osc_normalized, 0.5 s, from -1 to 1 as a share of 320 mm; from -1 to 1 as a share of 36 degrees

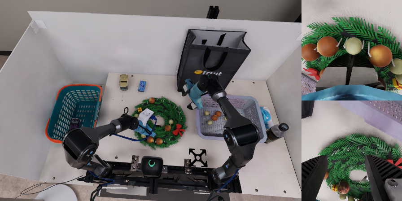R 367 -131 142, 18 20 -96, -88 -41 -25, 56. L 220 70 33, 19 -35 -91, 56 81 -19, 0. Camera -136 42 974, 51 3 -86, 6 -100 1

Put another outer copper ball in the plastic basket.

[0.113, 0.389, -0.123, 0.278, 0.226, -0.285, -0.16, -0.001, -0.001, -0.001, -0.002, 0.001, 0.000, 1.00]
